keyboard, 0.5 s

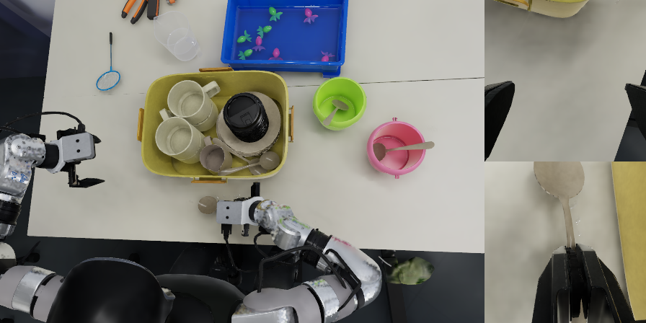R -169 832 37, -63 75 18, 5 -19 98, 8. L -445 680 125, 34 94 5, 19 -2 -98, 83. Camera 874, -18 97 16, 98 18 0

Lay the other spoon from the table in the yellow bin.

R> d13 r85 s11 i1 q11 j1 x8
